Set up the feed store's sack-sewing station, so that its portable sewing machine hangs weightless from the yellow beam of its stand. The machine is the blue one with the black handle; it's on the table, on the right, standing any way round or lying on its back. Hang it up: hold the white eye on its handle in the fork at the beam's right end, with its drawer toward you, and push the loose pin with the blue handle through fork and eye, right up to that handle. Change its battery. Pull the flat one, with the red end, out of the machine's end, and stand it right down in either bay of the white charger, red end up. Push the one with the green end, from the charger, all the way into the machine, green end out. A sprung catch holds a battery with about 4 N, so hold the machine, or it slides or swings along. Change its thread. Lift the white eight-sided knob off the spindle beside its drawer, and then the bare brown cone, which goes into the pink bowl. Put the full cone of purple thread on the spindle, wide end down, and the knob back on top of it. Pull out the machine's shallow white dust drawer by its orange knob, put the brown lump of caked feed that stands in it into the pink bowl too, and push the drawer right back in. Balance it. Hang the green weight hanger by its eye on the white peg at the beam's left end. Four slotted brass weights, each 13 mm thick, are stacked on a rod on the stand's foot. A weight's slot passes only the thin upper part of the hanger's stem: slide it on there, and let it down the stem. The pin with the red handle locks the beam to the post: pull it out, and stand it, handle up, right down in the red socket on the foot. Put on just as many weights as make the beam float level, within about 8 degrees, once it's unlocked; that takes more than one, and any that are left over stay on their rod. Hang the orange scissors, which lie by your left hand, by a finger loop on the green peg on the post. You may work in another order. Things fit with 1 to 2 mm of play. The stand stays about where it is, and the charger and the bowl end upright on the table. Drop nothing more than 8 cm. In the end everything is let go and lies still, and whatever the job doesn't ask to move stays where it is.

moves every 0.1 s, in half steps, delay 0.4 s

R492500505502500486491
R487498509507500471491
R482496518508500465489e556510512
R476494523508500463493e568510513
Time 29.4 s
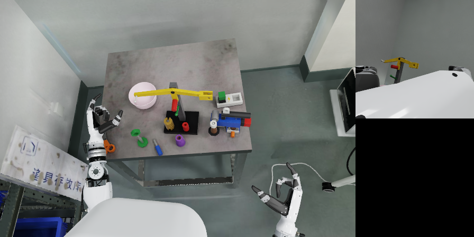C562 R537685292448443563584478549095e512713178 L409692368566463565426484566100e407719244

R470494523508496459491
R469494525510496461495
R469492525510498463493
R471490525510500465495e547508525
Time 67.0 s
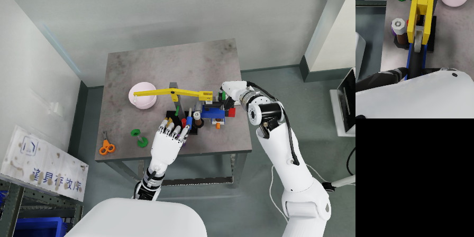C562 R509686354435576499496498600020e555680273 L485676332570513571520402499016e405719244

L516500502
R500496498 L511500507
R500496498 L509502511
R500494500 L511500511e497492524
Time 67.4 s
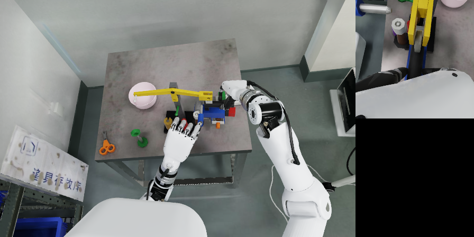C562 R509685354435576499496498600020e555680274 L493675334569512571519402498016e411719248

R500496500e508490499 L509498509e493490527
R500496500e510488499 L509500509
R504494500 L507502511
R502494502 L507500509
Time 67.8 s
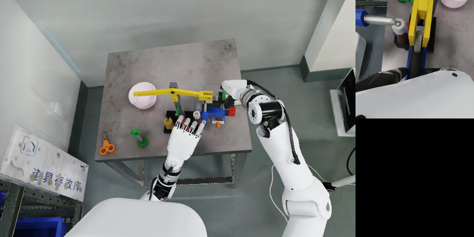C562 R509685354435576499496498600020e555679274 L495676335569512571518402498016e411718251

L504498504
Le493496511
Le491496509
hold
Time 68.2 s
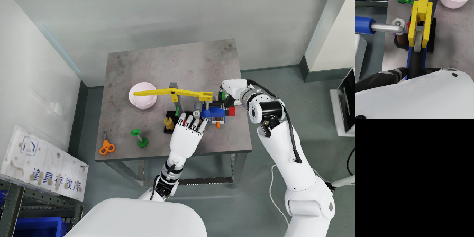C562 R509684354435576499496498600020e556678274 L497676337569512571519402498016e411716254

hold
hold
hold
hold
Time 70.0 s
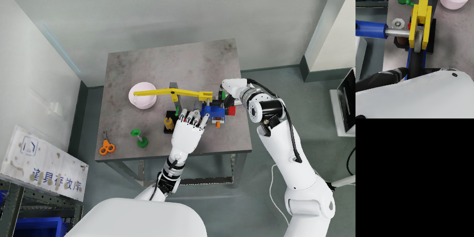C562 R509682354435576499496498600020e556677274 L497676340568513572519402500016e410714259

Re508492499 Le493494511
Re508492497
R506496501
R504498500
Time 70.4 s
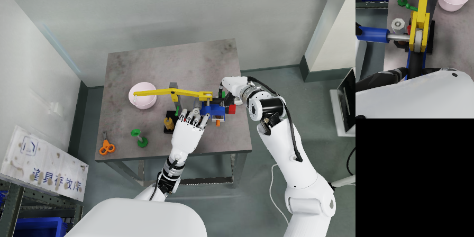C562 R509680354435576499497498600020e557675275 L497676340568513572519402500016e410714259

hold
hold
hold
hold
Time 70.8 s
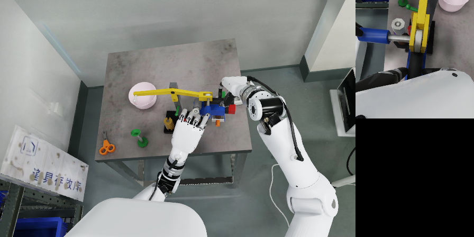C562 R509680354435576499496498600020e557674275 L498676340568513572519402500016e409714260

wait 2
R500498500 L498500502496502500490
L499498506490502501490
L501496510494502501490
L501498514
L502500516
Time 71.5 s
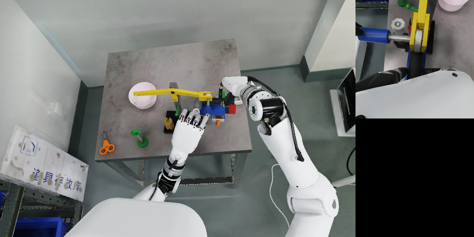C562 R509680354435576499497498600020e557674275 L497676340568514572519402501016e409713261

L502502518
L502502518e498488520
L502502516e496488521
L501502514
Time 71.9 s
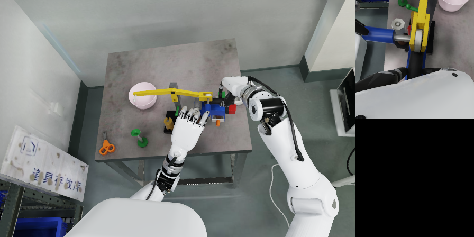C562 R509680354435576499497498600020e557674275 L498675343568516571520402503016e409712262

Re508490499 L501502512
Re508490499 L501502514
R504496500 L503500514
L501502510
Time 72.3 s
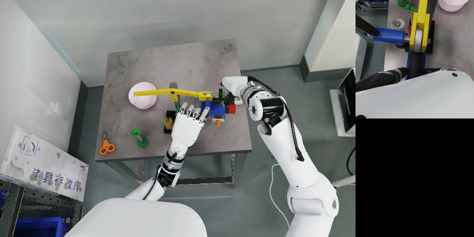C562 R509680354435576499497498600020e558674275 L498675345569516571519402503016e409711265

L500504504
L500504504
L500504504
L500504504
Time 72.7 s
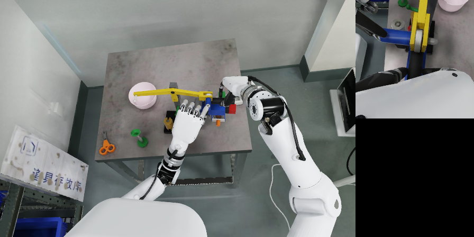C562 R509680354435576500497498600020e558673274 L498675347569516571520402503016e410710266

L498504502
L498504502
L498504502
L498504502
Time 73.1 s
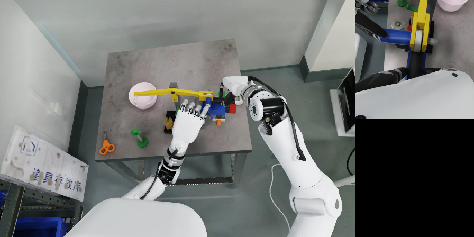C562 R509680354435576500497498600020e559674274 L498675347569516571519402503016e410710266

L498504502
L498504502
L498504502
L498504502
R496506498 L498506502
R496510498500500502490 L496510502
R494516499500500504490 L494516503
R492520499499500506490 L494520503
R490522499499498506490 L492522503
R490520499499498506490 L492520503
R492518499499500506490 L494516503e488496505
R492516499 L494514503e489494507
R492514499500500504490 L494514503
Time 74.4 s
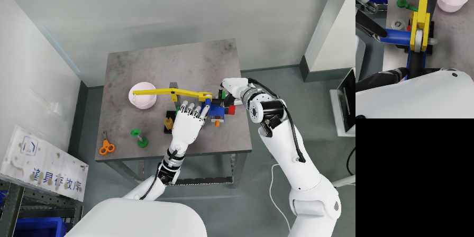C562 R509682354433575500497497600020e559675273 L498677347569516571519402503016e410710266

R494510501 L494512503
R494510499500498504490 L494510503
R494510499 L496510502
R496508498 L496508502
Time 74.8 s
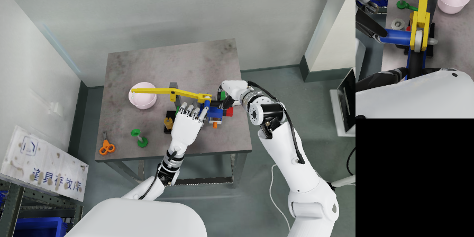C562 R507685354431572500497497600020e558678272 L497680348569516571519402503016e408710266

R496506498 L496506502
R496504498 L498504502
R498504498 L498504502
L498504502
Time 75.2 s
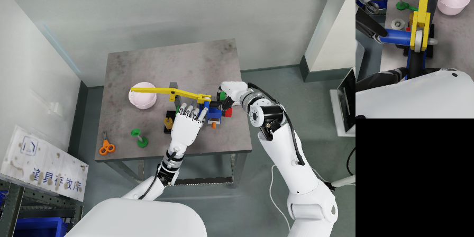C562 R507686354430571501497496600020e558680272 L497681348569516571519402503016e408710266

L498504502
L498504502
L498504502
L498504502
L498504502
L498504502
L498504502
L498504502
R498502498498500500519 L498504502498498500521
R498502498498500500519 L498504502498498500521
R498502498498500500515 L498504502498498500514
R502500502500502500505
hold
L500496498
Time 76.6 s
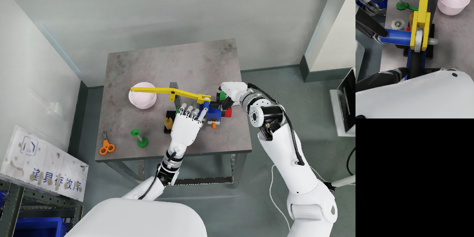C562 R506687354429571499496497600028e558680272 L496682348568517571520402505026e408710266

hold
hold
hold
hold
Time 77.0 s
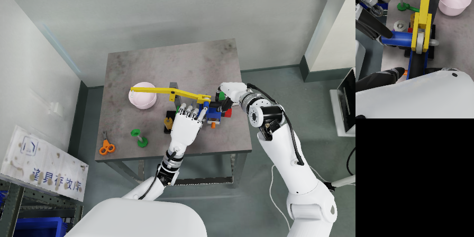C562 R506687354429571500497497600029e558680272 L496682348568517571520402505027e408710266

hold
hold
hold
hold
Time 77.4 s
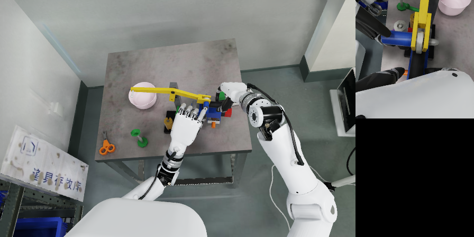C562 R506687354429571500497497600029e558680272 L496682348568517571519402504027e408710266

hold
hold
hold
hold
hold
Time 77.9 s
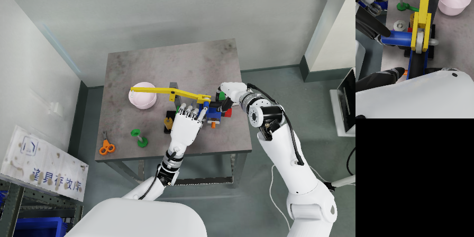C562 R506687354429571500497497600029e558680272 L496682348568517571519402504027e408711266

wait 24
R508486501 L488500479
R518472500 L474500461
R526458501 L475512456504500516500
R528456501 L480520464505500530500
R528466503503500512505 L490522477508500533500
R530476503503502526505 L497524486508500535500
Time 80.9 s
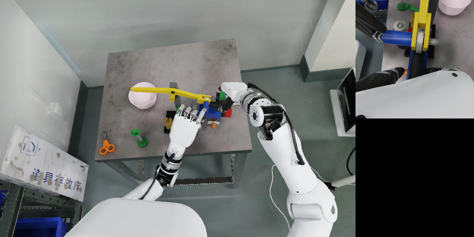C562 R508685354429571499497498600030e559679272 L494681344568516571519402504027e404711264

R530506501499504532505 L505526493508500537500
R526524499500502534500 L506524497510500537500
R524534497498502536505 L510524501510500535500
R524536495498502536500 L510524503508500535500
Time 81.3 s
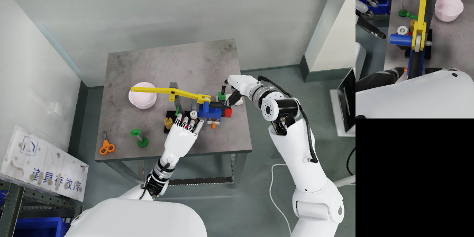C562 R513676354423564501497495600031e561678271 L491686339562528573541409500027e395709264

R520536496498502536505 L512524501508500537500
R518538496498502536500 L510524503510500537500
R516540496498502536500 L512524503510500535500
R514542497498502536500 L512524503508498535500
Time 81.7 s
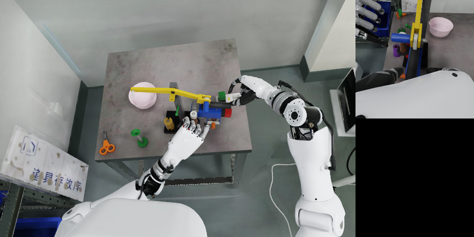C562 R518678355411545503500493600033e562685265 L493691339554538575561421496027e390705267

R512544497498502538500 L514522502508498537500
R512546495500502538500 L513522505510500537500
R508554495500502538500 L513522505510500535500
R506558495498502536500 L513524505508500535500
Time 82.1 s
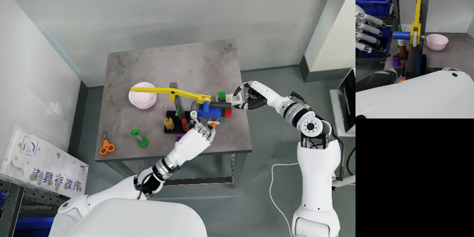C562 R522684354402520505503493600034e560693260 L495697340542547578580440493027e388700272

R500562496498502536500 L514522502508500535500
R496556498499502532500 L515516504509500529500
R494546499499500524500 L512510503506502521500
R490532499500500520500 L511516505505500524500
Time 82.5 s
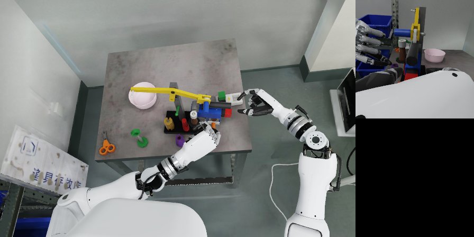C562 R526693354401491506507493599034e555701255 L497704341526552581594467491027e390696278

R486522499500500518500 L509520507505500526500
R484518500500500516500 L513518507506500521500
R490510499501502508500 L509512509506500515500
R496504498 L507510507503500512500
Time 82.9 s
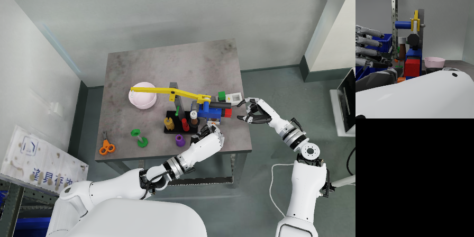C562 R525702353404473507509494599035e549705255 L499708342515552584599486491027e393692282

L505508510501500512500
L505508510501500510500
L505508510503500510500
L505510508503500510500
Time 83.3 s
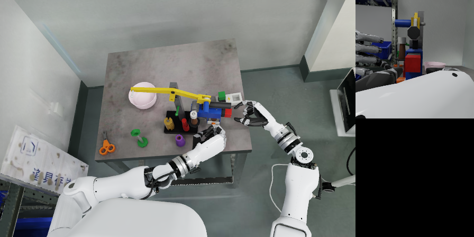C562 R523705353406467507510494599035e547706255 L500711343509551586600498491027e396690285

L504504504
hold
hold
hold
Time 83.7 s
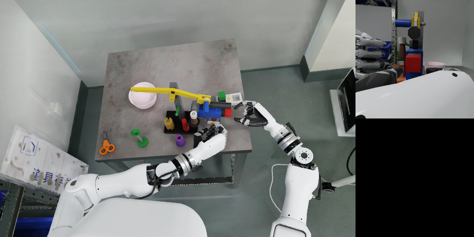C562 R523705353406467508510494599035e547706254 L501712345505550586599505491027e398689286

R490496501 L503506508
R484494502 L503510514498502500500
R480496500498500498500 L505508513
R486498499 L503502510
R488498497 L503502508
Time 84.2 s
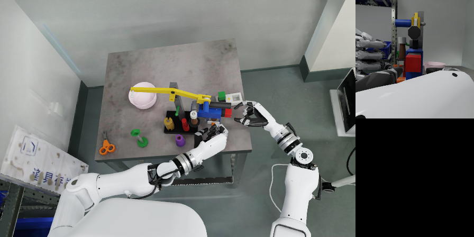C562 R523704353406466508511494599035e546707254 L501713345504550586599507491027e398689287

R488498499 L503504510500502496500
R486498499 L505504510
R486498499 L503506510
R486498498498502498500 L503504510
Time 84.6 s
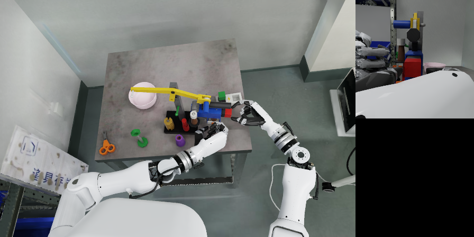C562 R520703354406467509511495599035e545708253 L501715348505551586599507490027e399688287

R490500499498502498463 L503502506498500498470
R494502497500500500463 L502498502500500498470
R498504498500498500481 L502496500500500500491
R498504498500498500480 L502496500500500500490
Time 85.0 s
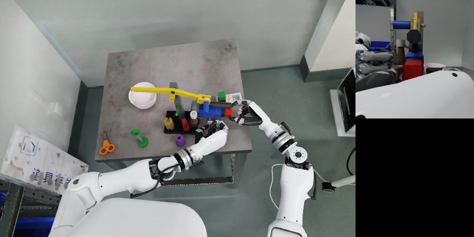C562 R518702354406468510512496599035e545708253 L502716350506551586599505489027e400689287

R498502500500500500480 L502496500500502500490
L504496500
hold
hold
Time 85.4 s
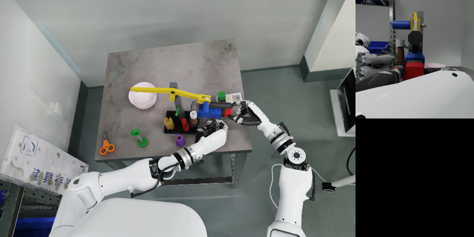C562 R517702353406467510512495599024e544709252 L502716350506551586599505490013e400689287

hold
R512504499
R526504495
R534504496
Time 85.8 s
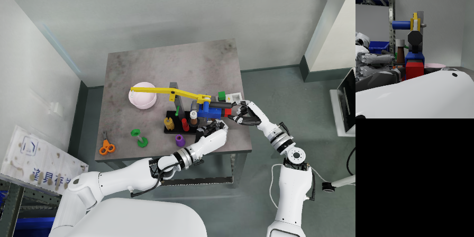C562 R517702353406467510512495599024e544709252 L502716350506551586599506489013e400688287

R536506498 L496498502
R536506500 L493500507
R528502501 L493500507
R516498500 L496500502
R516496500 L496500502
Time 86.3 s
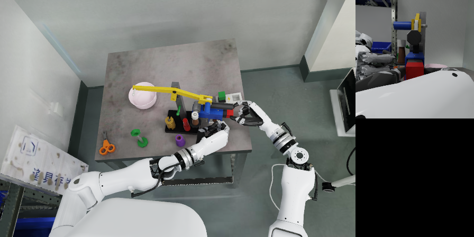C562 R519702352406467508510495599024e545708252 L503716349508552585599505488013e400688287

R520496500
R518494500
R518492500
R512492501
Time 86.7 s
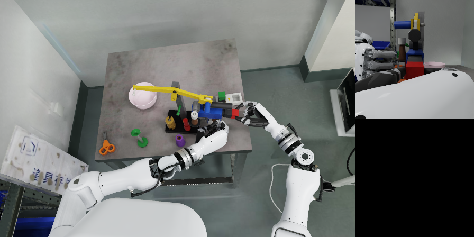C562 R524704352406467509511496599024e547707252 L502716350507551586599505488013e400688287

R508492503
R506490503
R504490502
R504490502
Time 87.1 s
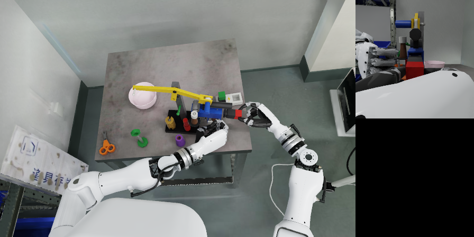C562 R526704352406468509511496599024e548707252 L502716350507551586599505489013e400688287

R504492502
R504494502
R502496502
hold
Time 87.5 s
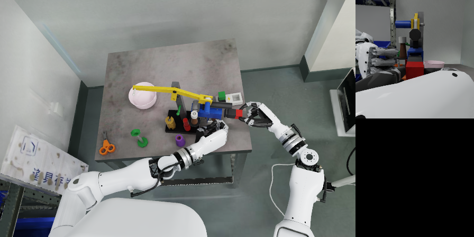C562 R526704352406468509511496599024e549707253 L502716350507551586599505489013e400688287

hold
L503500490
L504502477
L505502471
